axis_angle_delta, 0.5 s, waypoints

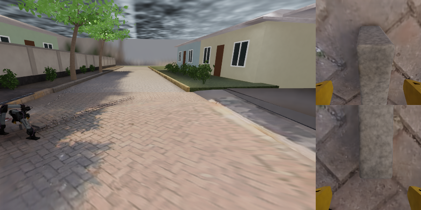R 172 173 135, 32 18 -93, 42 -91 -3, 76. L 337 251 134, -3 -4 -100, 42 -91 2, 73. Camera -1555 -2605 1122, 93 22 -28, 23 -97 0

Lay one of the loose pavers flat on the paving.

right position: 1.2 0.0 -0.5; rotation: -0.96 0.22 -0.14 2.1; gripper: 7.5
left position: 0.5 -0.7 0.2; rotation: 0.54 0.84 0.00 1.4; gripper: 7.5
